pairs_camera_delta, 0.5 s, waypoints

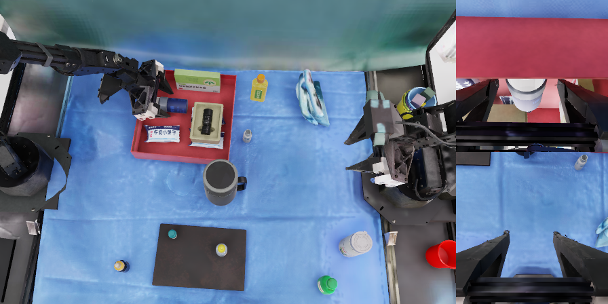R 241 5 747, -57 27 77, 2 -94 34, 46. L -163 -131 1025, 49 34 80, 9 -94 34, 64. Camera 942, 1 -35 -94

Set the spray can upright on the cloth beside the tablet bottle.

R: position x=+0 y=+0 z=+0 rotation rx=+0.0 ry=+0.1 rz=+0.0 grip=-1 | L: position x=+0 y=+0 z=+0 rotation rx=+0.0 ry=+0.1 rz=+0.1 grip=-55
